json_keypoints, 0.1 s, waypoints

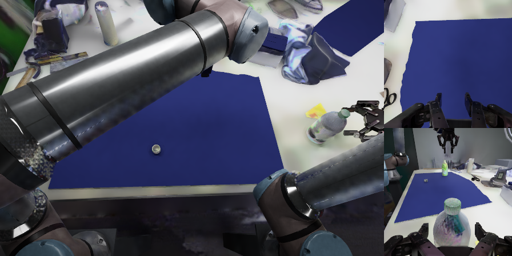R 394 -549 130, 23 86 -46, 96 -26 -1, 87. L 520 -63 260, 0 0 -100, -100 0 0, 46. Camera 69 -2 745, 45 -3 -89, -3 -100 2
{"right": {"points": [366.0, -651.5, 185.4, 342.4, -534.6, 130.4, 445.3, -562.9, 129.8]}, "left": {"points": [520.2, -62.9, 380.1, 487.2, -62.8, 260.1, 553.2, -62.8, 260.1]}}

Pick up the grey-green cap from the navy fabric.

{"right": {"points": [364.0, -665.7, 212.7, 338.5, -549.4, 157.1, 442.6, -576.4, 156.7]}, "left": {"points": [520.3, -61.9, 380.6, 487.4, -61.7, 260.6, 553.5, -62.7, 260.7]}}
